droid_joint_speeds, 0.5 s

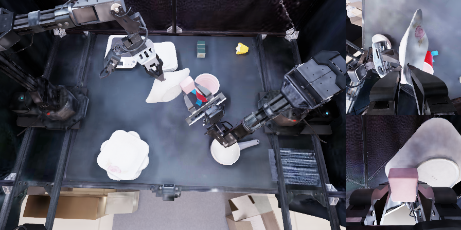R joints 29 20 38 -107 98 136, 7 -61 213, 74 61 28, -57 79 -22, 35. L joints 12 0 -4 -24 75 166, 4 32 281, -32 -37 -87, 81 36 -46, 7. Camera -314 -22 805, 35 2 -94, 3 -100 -1

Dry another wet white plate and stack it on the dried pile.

[-0.13, -0.12, 0.16, -0.10, -0.06, 0.08, 1.00, 0.00, 0.00, 0.00, 0.00, 0.00, 0.00, 1.00]
